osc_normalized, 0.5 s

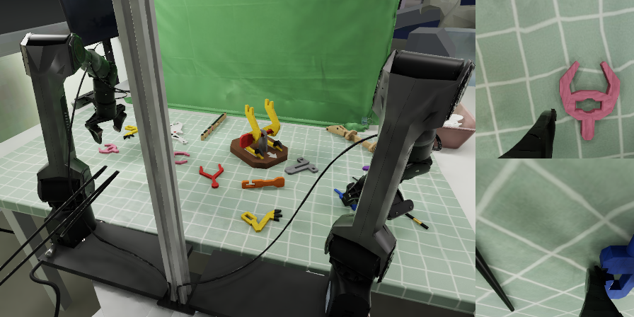R 287 -314 15, 36 35 -86, -71 71 -1, 34. L 337 466 64, 6 26 -96, 99 -15 2, 79. Camera -390 -207 531, 81 25 -54, 29 -96 0

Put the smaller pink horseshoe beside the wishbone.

[0.000, 0.000, 0.000, 0.000, 0.000, 0.000, 0.34, 0.004, 0.016, -0.052, 0.000, 0.000, 0.000, -0.60]
